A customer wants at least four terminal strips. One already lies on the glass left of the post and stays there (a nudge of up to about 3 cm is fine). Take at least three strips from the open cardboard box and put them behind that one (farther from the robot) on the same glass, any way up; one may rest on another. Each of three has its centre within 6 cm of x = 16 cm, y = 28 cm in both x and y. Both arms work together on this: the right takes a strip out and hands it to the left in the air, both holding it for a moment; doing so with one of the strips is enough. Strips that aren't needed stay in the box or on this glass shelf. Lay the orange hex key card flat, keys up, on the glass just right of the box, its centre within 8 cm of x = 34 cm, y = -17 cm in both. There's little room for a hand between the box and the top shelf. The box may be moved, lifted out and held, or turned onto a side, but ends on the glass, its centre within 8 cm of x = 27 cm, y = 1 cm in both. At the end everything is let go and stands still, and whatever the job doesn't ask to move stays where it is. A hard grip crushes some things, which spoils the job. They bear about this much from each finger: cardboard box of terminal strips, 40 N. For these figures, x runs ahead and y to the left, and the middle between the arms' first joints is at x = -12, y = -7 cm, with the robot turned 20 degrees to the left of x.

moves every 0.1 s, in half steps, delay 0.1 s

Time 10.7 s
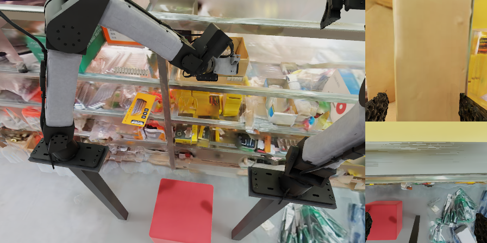C552 R597561368509589545599498483094 L529612404532556576498581441065

L492532471472498504500
L492536469470498504500
L494532468472498502500
L492530471474496502500
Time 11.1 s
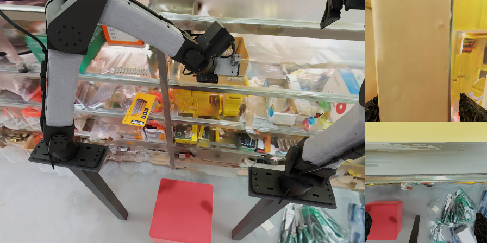C552 R597561368509589545599498483094 L530614401532565569497574433065

L494526472474496502500
L496526472474496500500
L498528470474498500500
L496526470478500502500
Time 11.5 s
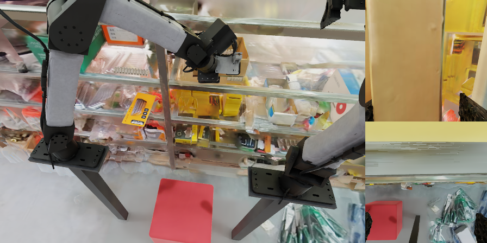C552 R597561368509589545599498483094 L530614400532569565500569427065

L494522470482500503500
L492524473486502505500
L492524473488502505500
L492524475488502505500
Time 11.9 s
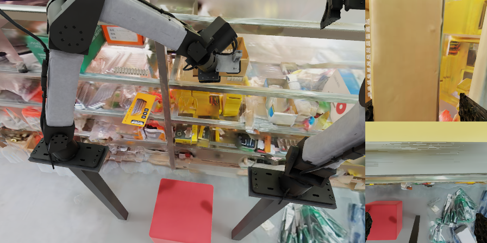C552 R597561368509589545599498483094 L530614400532570563501567426065

L492524475488502505500
L492524475488502505500
L492524473488502505500
L490522477488502507500
L490522479490502507500
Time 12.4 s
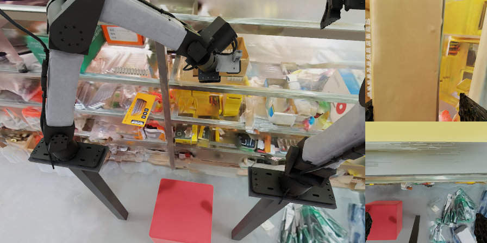C552 R597561368509589545599498483094 L530614400532570563501566425065

L491522481490502505500
L491522481490502505500
L494500480492502507460
L496478480494504506460
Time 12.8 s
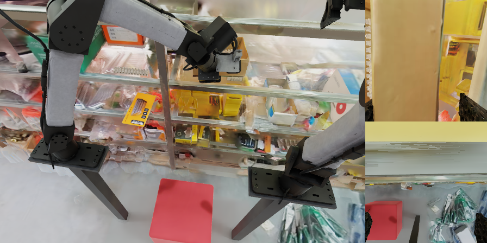C552 R597561368509589545599498483094 L530613401532569565503567426046

L496490472493506509467
L495506466493508509486
L496510468492508507492
L494508480496506506500
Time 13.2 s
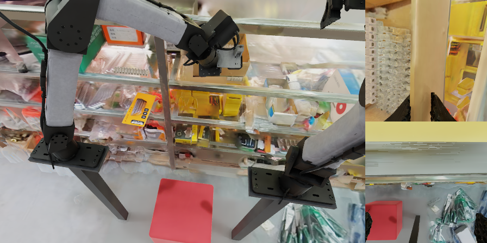C552 R597561368509589545599498483094 L530611399532572562502565424015

L495498482498506506500
L495486484498506506500
L495478482498506506500
L495470482498504506500
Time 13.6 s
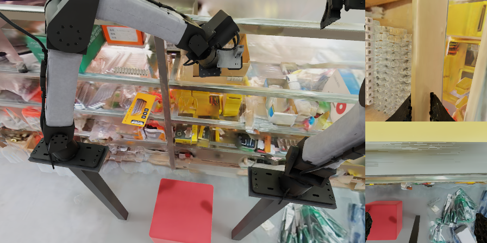C552 R597561368509589545599498483094 L530611399531573561501564423014

L495464484
L497458484
L499460488506504500500
L501462488506504500500
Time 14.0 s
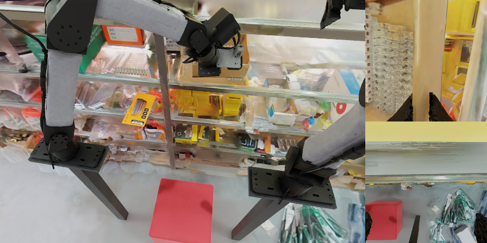C552 R597561368509589545599498483094 L529611398530575559499562422014

L501462490508504497500
L501460490508504497500
L501460490508504497500
L501462490508504497500
L501462492508502497500
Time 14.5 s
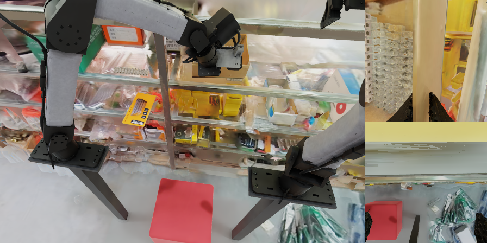C552 R597561368509589545599498483094 L529610397529576558498561421014

L504466498508502497500
L506466506510500495500
L507468510510500493500
L509468511510500493500
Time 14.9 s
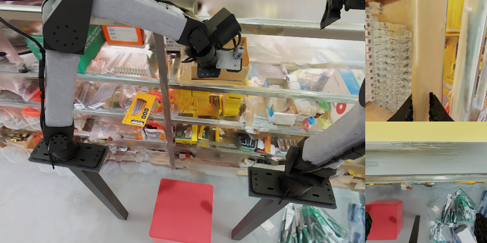C552 R597561368509589545599498483094 L528610394529577557496560420014

L509468515509500491500
L509472515509498491500
L507472517509496491500
L507476517507496491500
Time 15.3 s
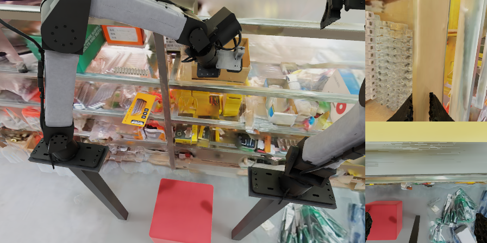C552 R597561368509589545599498483094 L529609394529577557494561421014

L507480517507496491500
L507482515507496491500
L505486516506496494500
L503490512506496496500
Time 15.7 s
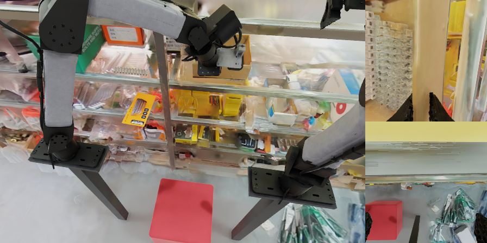C552 R597561368509589545599498483094 L530607395531575558496562422014

L500496506
hold
hold
hold
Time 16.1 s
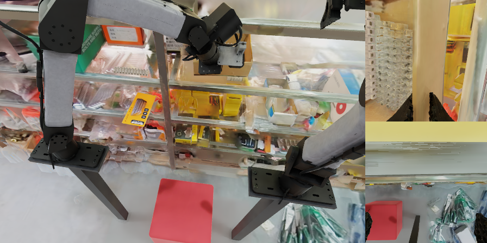C552 R597561368509589545599498483094 L530606396531573560498564423014

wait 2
L494506470490492507500
L491508440483482511500
L489508441483482513500
L494514426481480511500
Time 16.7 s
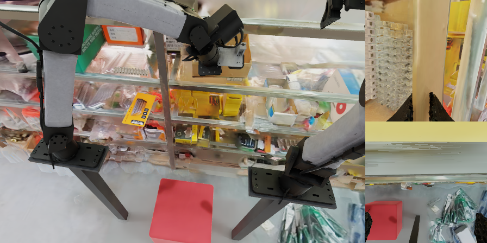C552 R597561368509589545599498483094 L530605391528576559500561421014

L490530427479478512500
L480540445479478516500
L482552451477482514500
L487560461475484512500
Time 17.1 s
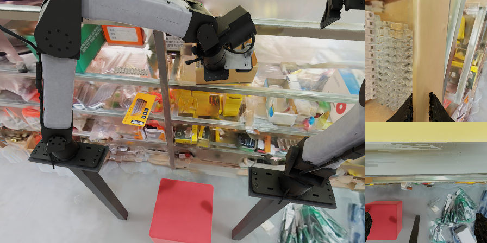C552 R597561368509589545599498483094 L531603382526579555507556417014

L491566463473488512500
L502570468464498505500
L508570475458506499500
L507568481462508501500
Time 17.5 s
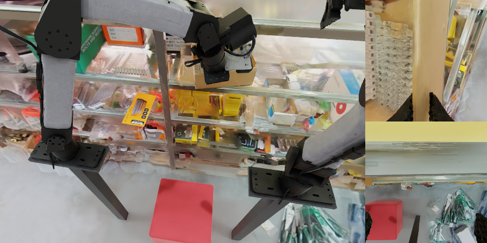C552 R597561368509589545599498483094 L531605378528583548510547413014

L503564488461510493500
L499562492459512487500
L491560489461512489500
L485546487465512491500
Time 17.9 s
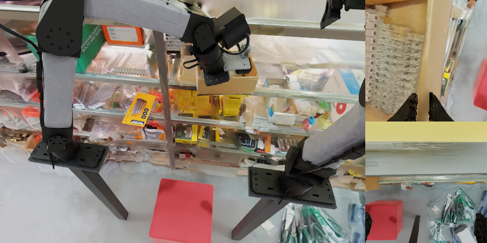C552 R597561368509589545599498483094 L533609379537586536512534407013

L479544490468510496500
L475550488468510498500
L477550488472508504500
L479548486477508508500
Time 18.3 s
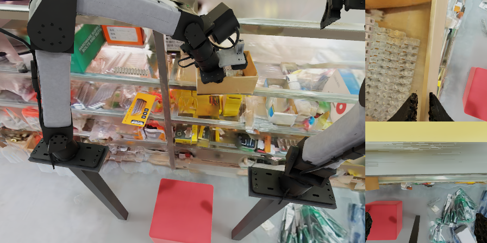C552 R597561368509589545599498483094 L532609379545585529512526404013

L479548486481506511500
L479550486481506511500
L479550486483504511500
L479548486483504511500
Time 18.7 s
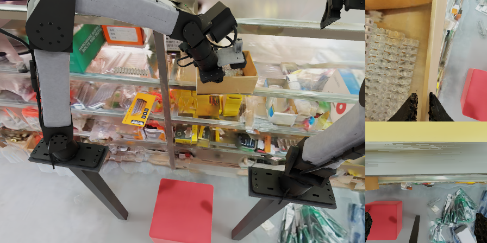C552 R597561368509589545599498483094 L532609379545585527511525404013

L479546486483504513500
L481542485487504513500
L481540487489502513500
L481540487491502515500
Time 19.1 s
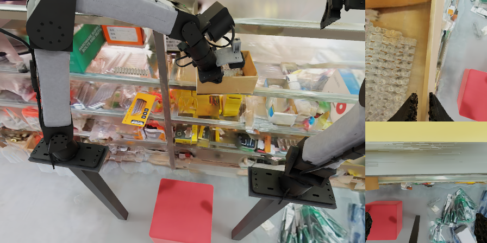C552 R597561368509589545599498483094 L531610379546586524510522403013

L485536487493502513500
L491526489495502508500
L497514490496502504500
L501506490
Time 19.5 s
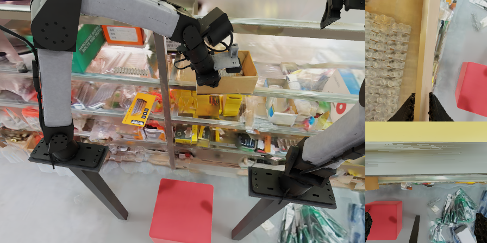C552 R597561368509589545599498483094 L529614379542588522509520403013

L501506490
L501506492
L501504492
L500504494
L500502496
hold
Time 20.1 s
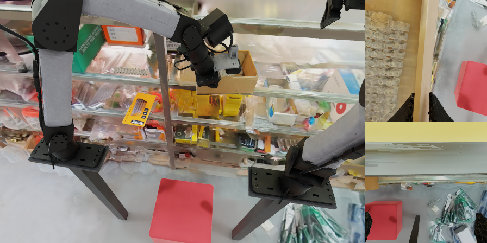C552 R597561368509589545599498483094 L529615379541589522509520402013

hold
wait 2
L502498498500500500493
L502498498500500500493
hold
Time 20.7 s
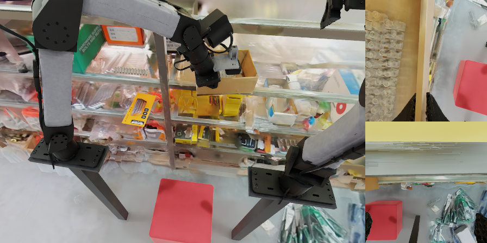C552 R597561368509589545599498483094 L529616377541590518507516402004

L503490512506496498500
L503490512508496497500
L503492512506496498500
L503492510506496498500
L503492510506496498500
L503480510506498498500
L503468508506498498500
L502456506506498498500
L502444504506498498500
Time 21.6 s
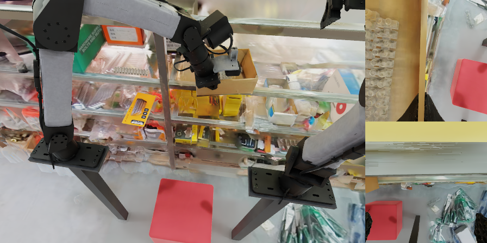C552 R597561368509589545599498483094 L528616377540590518508516402004

L504440502506498498500
L508436501506498494500
L512440503507500491500
L516442505507500487500
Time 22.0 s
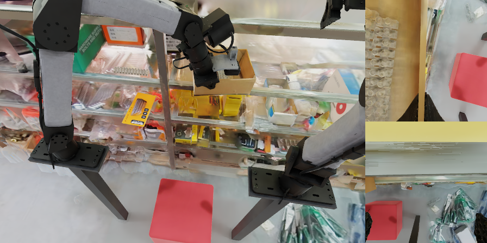C552 R597561368509589545599498483094 L526615376535592517508516402004

L521444506509500485500
L521444506509500485500
L521444506509500485500
L521444506509502485500
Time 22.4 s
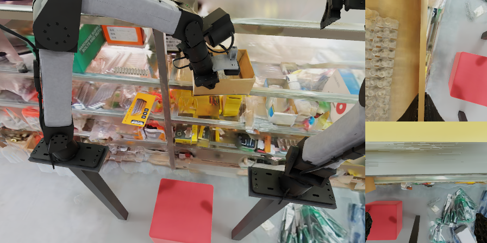C552 R597561368509589545599498483094 L526615376535592518508516402004

L521446506507502485500
L521448506507502485500
L519454507507502485500
L512466505505502490500
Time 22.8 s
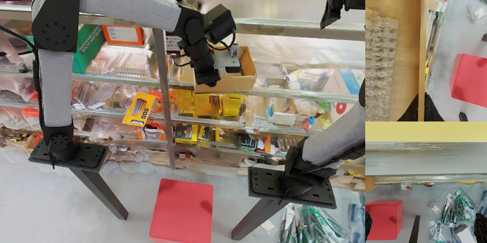C552 R597561368509589545599498483094 L528610376538591519509517402004

L510482503504500494500
L508496503
L506506502
L504506502
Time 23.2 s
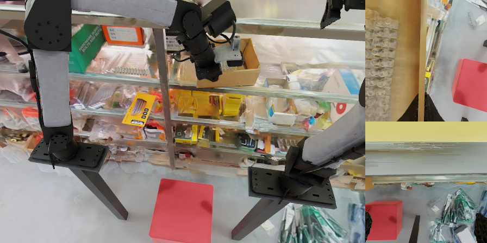C552 R597561368509589545599498483094 L528607377540589521509519402004

L504506502
L504506502
L504506502
L504506502
L502506502
L500508500
L500508500
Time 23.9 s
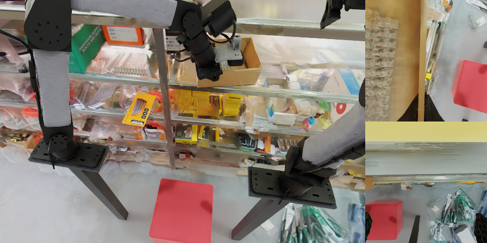C552 R597561368509589545599498483094 L529607377541589521509519402004

L500508500
L498508500
L498508500
L498508500
L504502470500502502500
L508494441502504504500
L510490417510506501500
L507486407516508499500
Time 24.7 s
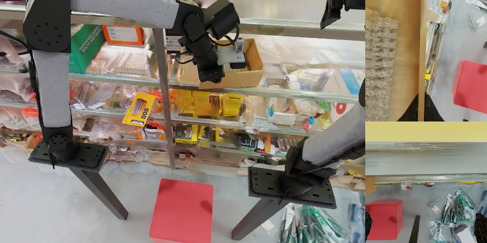C552 R597561368509589545599498483094 L532607370541589522506521402004

L482494415522506496500
L463494431528502496500
L458488453529498492500
L461490459529498492500
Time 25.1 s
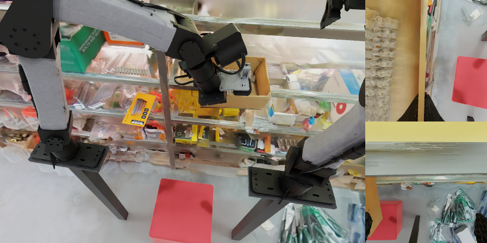C552 R597561368509589545599498483094 L529611353541587526497530405004

L463496459529498492500
L458504451530500494500
L468498472522496494500
L470504474519498493500
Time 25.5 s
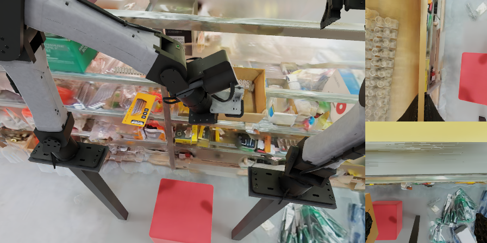C552 R597561368509589545599498483094 L524614342543584534491541409004

L472510472517498491500
L463520461519498493500
L471512468516498495500
L480522471510500493500
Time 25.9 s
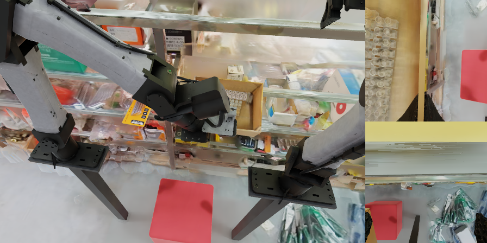C552 R597561368509589545599498483094 L520619333545582536487546412004

L483534481507498491500
L478554478506498496500
L479544486506498498500
L482554479502500500500
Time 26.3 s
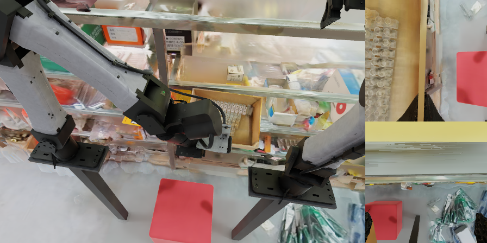C552 R597561368509589545599498483094 L519624327549580535485547413004

L481570481500500502500
L474592476498502506500
L473580482499502508500
L472580480488504507500
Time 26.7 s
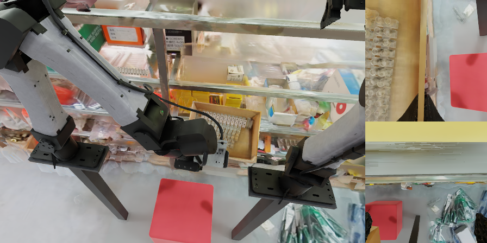C552 R597561369509589545599498483094 L518633323550580532483545412004

L472580476478506506500
L465594467473510510500
L459608463463514515500
L451620462455520519500
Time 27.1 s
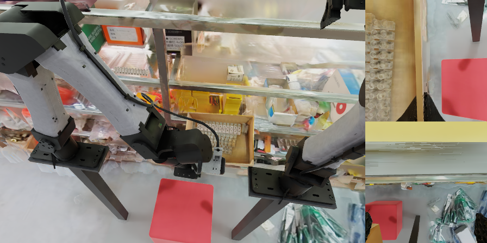C552 R597561369509589545599498483094 L519639321555579526488539409005

L441632458452524522500
L434640455452526522500
L434614455462526523500
L432610455468526523506
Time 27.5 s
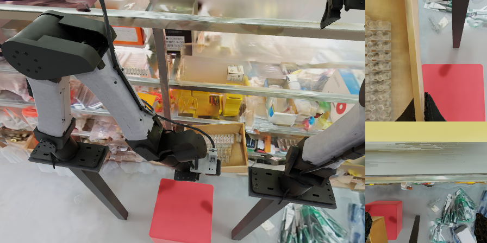C552 R597561369509589545599498483094 L514658317552585505482516403004

L449594462471522512500
L472574478478514502500
L473576486482510501500
L471580492486506501500
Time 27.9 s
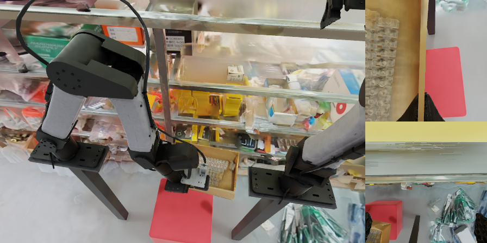C552 R597561369509589545599498483094 L511669313549587494476507403004

L471582494488504501500
L467586494490504503500
L471584494490502503500
L479584494490502501500
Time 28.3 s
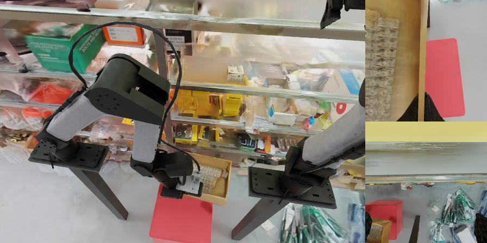C552 R597561369509589545599498483094 L506683313547588492475504403004

L485556493492502499500
L479558492492500501500
L473564492494500502500
L469584490494500504500
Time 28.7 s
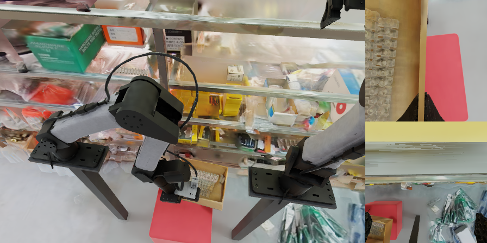C552 R597561369509589545599498483094 L506695312549587491476503403004

L461568493495500508500
L453570490495502510500
L455572487495502510500
L457586485497502508500
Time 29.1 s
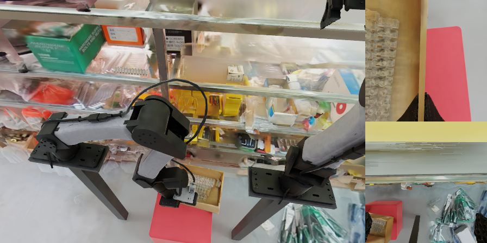C552 R597561369509589545599498483094 L504704312547588491476502403004

L451570488497502510500
L445572490497502512500
L447576494497500512500
L451584494499500510500
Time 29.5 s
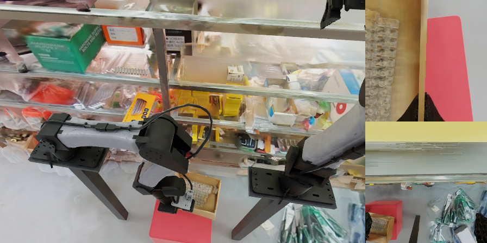C552 R597561369509589545599498483094 L502715309546588489475501403004

L448570496499500512500
L444560498499500512500
L448552502501500512500
L454550503501500510500
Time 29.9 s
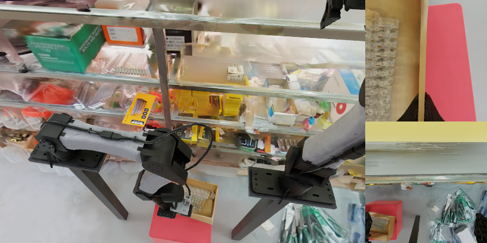C552 R597561369509589545599498483094 L500725308545588489475500403004

L452546504501500512500
L450542504501500512500
L450538506501500512500
L448536506501500512500
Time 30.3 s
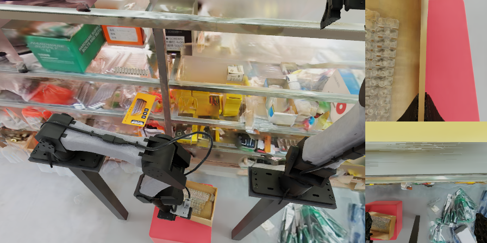C552 R597561369509589545599498483094 L500730307546588488474500403004

L446534506501500512500
L448532506501500512500
L448532506503500512500
L452526508503500512500
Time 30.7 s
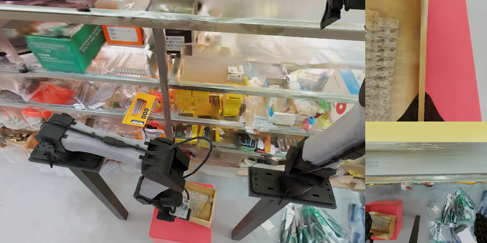C552 R597561369509589545599498483094 L499732307545588488474500403004

L452520508503500512500
L453518510501500512500
L453516510501500512500
L453516510501500514500
L453516510501498514500
L457516509501498512500
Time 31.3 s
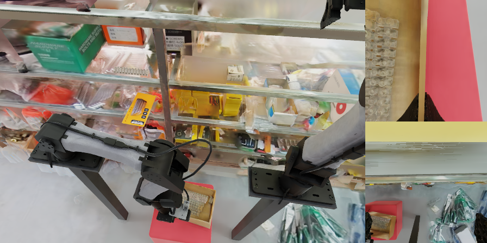C552 R597561369509589545599498483094 L498733307545588488474500403004

L463512509501500510500
L470508506501500508500
L482504503
L496502500
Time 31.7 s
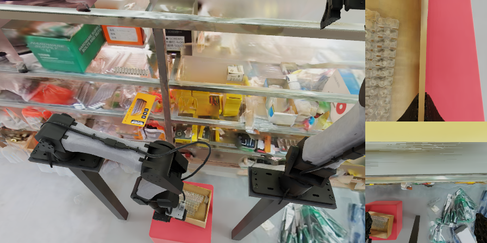C552 R597561369509589545599498483094 L493735308542590489474500403004

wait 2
L502506498
L500512498
L500516498
L498520498
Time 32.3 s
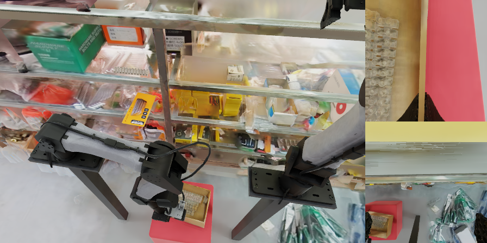C552 R597561369509589545599498483094 L493736308541590489474500403004

L500520498
L502518498
L500518498
L498520498
